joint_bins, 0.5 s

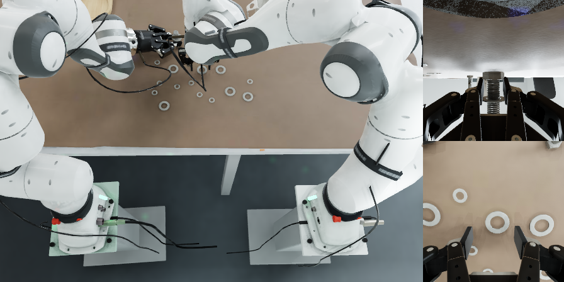R joints 26 21 18 -111 -8 130 45, 440 26 27, -1 1 -100, 9 -100 -1, 57. L joints -10 18 -10 -131 -112 134 -30, 558 112 21, 38 -83 -42, 91 41 1, 31. Camera -219 6 985, 37 -2 -93, 0 -100 2

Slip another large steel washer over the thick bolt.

128 130 127 126 127 131 129 168 128 128 128 128 128 128 128 0
